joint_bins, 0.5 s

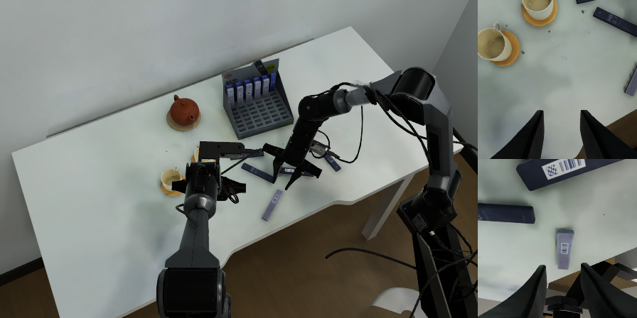R joints 41 114 -64 43 48 49, 241 -19 56, -24 49 -84, -81 -58 -10, 32. L joints -17 72 -45 -1 46 -1, 247 182 164, 33 -17 -93, -48 -88 -1, 30. Camera -250 365 1123, 48 -25 -84, -46 -89 0

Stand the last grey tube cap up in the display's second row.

127 143 121 132 134 127 83 128 128 128 128 128 128 79
